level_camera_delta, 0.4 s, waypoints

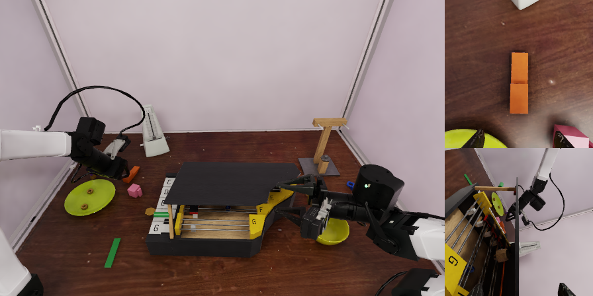R 130 425 351, -97 6 22, 2 -94 33, 63. L -358 565 582, 15 87 47, 96 -1 -29, 61. Camera 630, 0 62 78, 100 1 0

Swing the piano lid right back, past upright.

R455504508499501501499 L500500500500500500499
